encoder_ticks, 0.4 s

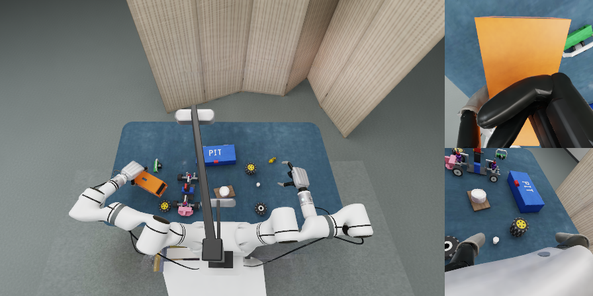R joints 2 -61 2 -112 -87 83 3, 308 -322 244, 42 72 -55, 90 -27 34, 98, tips -5 66 147, -11 154 152, -14 79 81, -30 80 71, -46 83 61. L joints -29 -55 14 -66 109 65 -17, 336 457 156, -9 -16 -98, 88 -48 0, 78, tips 4 73 140, 17 144 150, 18 80 81, 34 81 71, 54 79 71. Camera -100 -13 1288, 48 0 -88, -2 -100 -1
2073,1359,2073,779,1058,2988,2082,98,-5,66,147,-11,154,152,-14,79,81,-30,80,71,-46,83,61,1713,1423,2210,1300,3287,2790,1859,78,4,73,140,17,144,150,18,80,81,34,81,71,54,79,71

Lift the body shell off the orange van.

2073,1359,2073,779,1058,2988,2082,98,-5,66,147,-11,154,152,-14,79,81,-30,80,71,-46,83,61,1764,1367,2192,1383,3208,2747,1826,32,4,73,140,17,144,150,18,80,81,33,81,71,54,79,71
